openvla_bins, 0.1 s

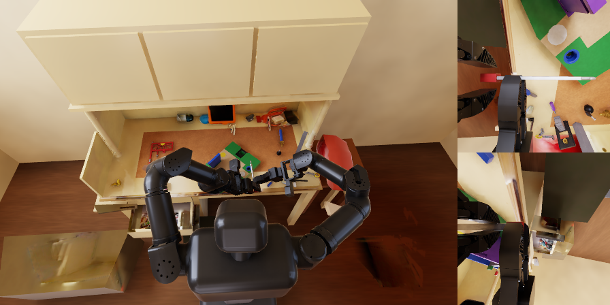R 142 152 1304, -81 33 48, -57 -28 -77, 12. L 139 197 1285, 58 29 76, 81 -33 -49, 36. Camera 1249, -1 -55 -83

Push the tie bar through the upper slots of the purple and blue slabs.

128 128 128 128 128 128 0 128 128 128 128 128 128 86
